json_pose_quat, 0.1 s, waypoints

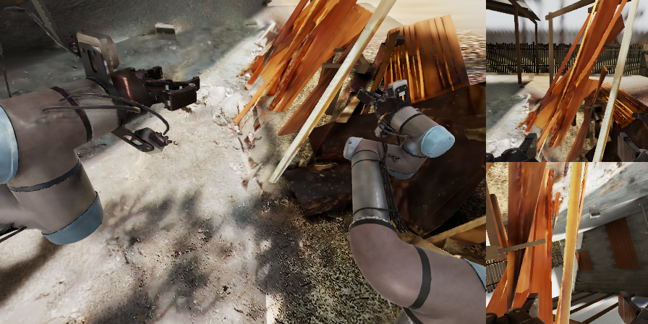R 742 -607 686, 99 17 -3, -15 95 26, 87. L 491 -15 899, 81 -55 -22, -56 -83 0, 87. Camera 53 -91 1130, 66 -7 -75, -11 -99 0
{"right": {"position": [0.742, -0.607, 0.686], "rotation": [0.680, 0.035, 0.717, 0.150], "gripper": 0.087}, "left": {"position": [0.491, -0.015, 0.899], "rotation": [0.184, 0.746, -0.229, 0.597], "gripper": 0.087}}

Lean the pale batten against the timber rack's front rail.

{"right": {"position": [0.739, -0.606, 0.685], "rotation": [0.677, 0.033, 0.720, 0.150]}, "left": {"rotation": [0.183, 0.747, -0.231, 0.596], "gripper": 0.088}}
